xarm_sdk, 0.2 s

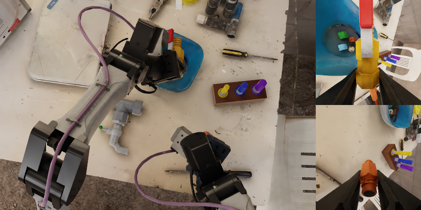R 284 -90 78, 56 0 -83, 78 -35 53, 33. L 452 20 113, 29 -54 -79, 19 -78 60, 40. Camera 142 12 990, 23 4 -97, 17 -99 0
right.set_servo_cartesian([284.0, -90.4, 77.9, 147.6, -11.5, 73.0])
right.set_gripper_position(313)
left.set_servo_cartesian([451.7, 19.7, 112.7, 142.7, -6.7, 19.1])
left.set_gripper_position(380)

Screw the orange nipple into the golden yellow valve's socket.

right.set_servo_cartesian([315.5, -62.6, 105.8, 130.9, -12.2, 83.5])
right.set_gripper_position(0)
left.set_servo_cartesian([451.8, 19.8, 112.6, 142.7, -6.7, 19.1])
left.set_gripper_position(0)
